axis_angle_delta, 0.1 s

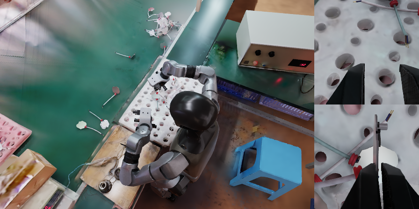R 312 -188 132, 26 35 -90, 93 -33 14, 2. L 244 -24 157, 44 -71 -54, -86 -52 -2, 21. Camera -50 303 983, 30 -42 -86, -81 -58 0

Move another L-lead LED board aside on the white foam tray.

right position: -1.3 -2.0 0.0; rotation: -0.21 0.97 0.14 3.1; gripper: 0.0
left position: 1.2 -1.8 -0.8; rotation: -0.32 -0.78 0.53 4.0; gripper: 2.1
